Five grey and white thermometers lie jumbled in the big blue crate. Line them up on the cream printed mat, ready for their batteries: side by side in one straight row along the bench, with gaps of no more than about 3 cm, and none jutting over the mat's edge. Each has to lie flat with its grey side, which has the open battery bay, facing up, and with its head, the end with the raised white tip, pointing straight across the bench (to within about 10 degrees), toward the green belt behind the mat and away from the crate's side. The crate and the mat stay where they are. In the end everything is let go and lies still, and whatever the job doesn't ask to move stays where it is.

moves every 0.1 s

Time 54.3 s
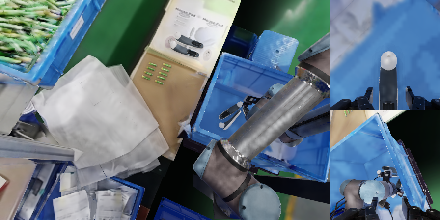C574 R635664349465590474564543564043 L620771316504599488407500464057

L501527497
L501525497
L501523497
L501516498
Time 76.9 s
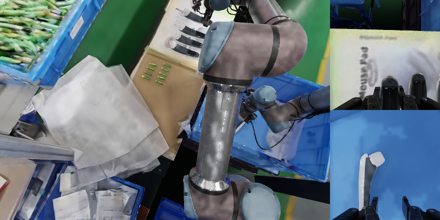C574 R600765322500600502428499569043 L550711428500600499462499407033

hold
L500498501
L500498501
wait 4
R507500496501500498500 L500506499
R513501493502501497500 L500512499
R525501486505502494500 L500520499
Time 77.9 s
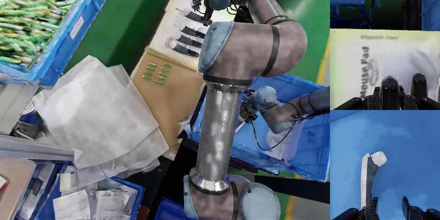C574 R601765321501600502428499570043 L550711428500600500462500407033

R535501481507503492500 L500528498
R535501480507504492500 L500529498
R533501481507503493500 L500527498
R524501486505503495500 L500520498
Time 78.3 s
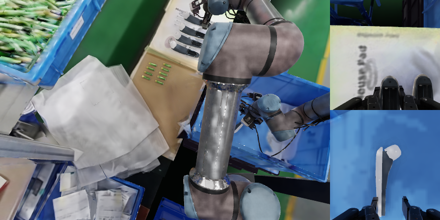C574 R609765317507599508430499571043 L550717428500600500462500407033

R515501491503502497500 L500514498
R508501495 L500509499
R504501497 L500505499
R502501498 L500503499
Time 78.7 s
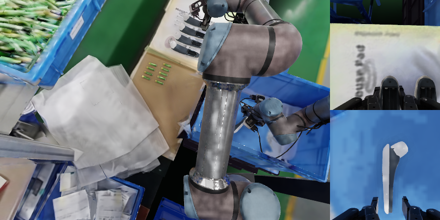C574 R611765316509599510431499572043 L550719428500600500462500407033

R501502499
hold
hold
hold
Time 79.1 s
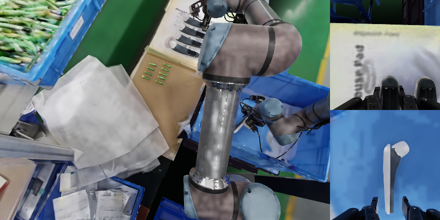C574 R612765315510599510431499572043 L550720427500600500462499407033

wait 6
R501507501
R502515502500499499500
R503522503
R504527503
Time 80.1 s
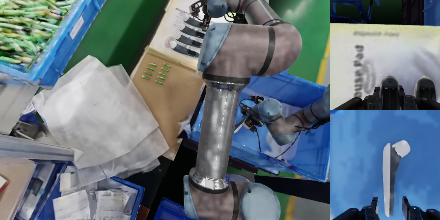C574 R612768316510599510431500572043 L550720427500600499462499407033

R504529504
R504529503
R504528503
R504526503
